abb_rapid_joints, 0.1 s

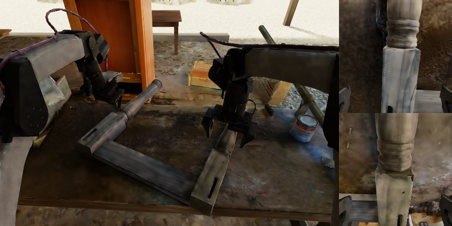R joints 22 114 96 -74 -3 46, 340 -166 118, -5 3 -100, -42 -91 -1, 90. L joints -10 134 129 -72 3 14, 499 216 128, 21 -8 -97, -40 -92 -1, 90. Camera -82 1 555, 78 -1 -63, -1 -100 0
T_ROB_R: MoveAbsJ [21.7,113.5,96.0,-74.4,-2.9,46.2], vmax, fine, tool0;
T_ROB_R: g_MoveTo 89.6;
T_ROB_L: MoveAbsJ [-9.7,134.0,128.9,-71.9,2.5,13.6], vmax, fine, tool0;
T_ROB_L: g_MoveTo 89.6;

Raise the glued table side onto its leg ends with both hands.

T_ROB_R: MoveAbsJ [22.1,115.5,96.0,-74.2,-3.8,47.7], vmax, fine, tool0;
T_ROB_L: MoveAbsJ [-10.2,137.0,130.8,-72.5,3.0,15.1], vmax, fine, tool0;
